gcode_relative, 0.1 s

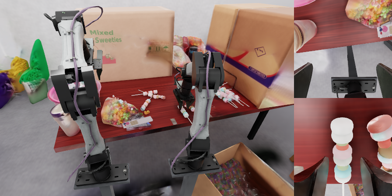R 349 -249 38, 25 3 -97, 14 -99 1, 43. L 272 232 309, 47 0 -89, -2 -100 -1, 87. Camera -377 59 637, 81 -10 -58, -12 -99 0

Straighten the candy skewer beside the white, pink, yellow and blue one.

T1 G91 G1 X2.3 Y-14.4 Z0.0 A-0.3 B0.7 C0.4 S43.8
